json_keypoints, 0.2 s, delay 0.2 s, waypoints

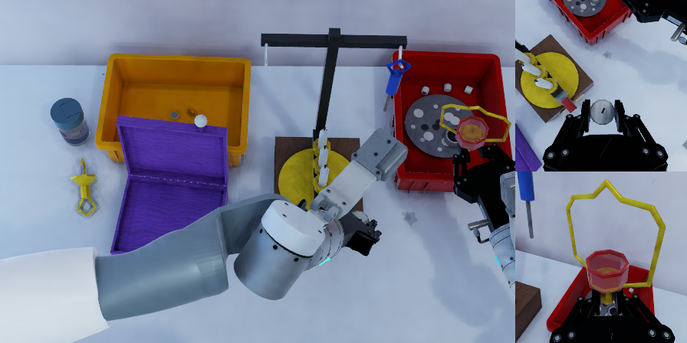R 584 -194 177, 96 25 -9, 26 -95 19, 17. L 450 -27 213, 46 -41 -79, -67 -74 0, 29. Camera 97 94 1056, 44 1 -90, 3 -100 0
{"right": {"points": [468.0, -223.7, 187.0, 579.0, -176.6, 173.2, 588.5, -211.4, 180.2]}, "left": {"points": [394.3, 22.7, 306.8, 433.2, -45.1, 212.4, 466.2, -8.2, 212.6]}}

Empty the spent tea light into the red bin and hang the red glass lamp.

{"right": {"points": [429.6, -160.5, 165.9, 545.5, -131.1, 152.5, 549.0, -150.7, 154.5]}, "left": {"points": [394.8, 22.5, 307.3, 435.8, -43.0, 212.9, 464.8, -10.6, 213.1]}}
